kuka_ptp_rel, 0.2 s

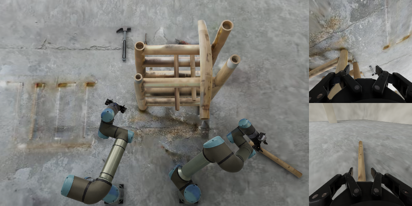R joints 36 -55 105 -164 -137 241, 331 -845 93, -45 -64 -62, -82 57 0, 65. L joints 72 -92 109 -141 -86 12, 607 238 307, 53 -8 -84, 41 89 17, 88. Camera 2 3 2158, 31 -1 -95, 0 -100 1

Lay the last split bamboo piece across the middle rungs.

R: PTP_REL {A1 -1.33, A2 5.31, A3 -0.75, A4 -8.43, A5 -2.29, A6 -3.37}
L: GRIP(87.5)
